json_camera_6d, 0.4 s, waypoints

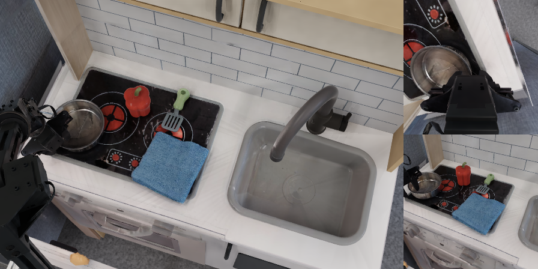R -258 11 888, 8 27 96, -69 71 -14, 26. Camera 919, 0 -38 -92
{"arm": {"position": [-0.258, 0.011, 0.888], "rotation": [0.722, 0.647, -0.244, -0.687, 0.713, -0.143], "gripper": 0.026}}

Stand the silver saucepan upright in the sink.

{"arm": {"position": [-0.255, 0.013, 0.890], "rotation": [0.711, 0.656, -0.254, -0.698, 0.703, -0.140], "gripper": 0.026}}
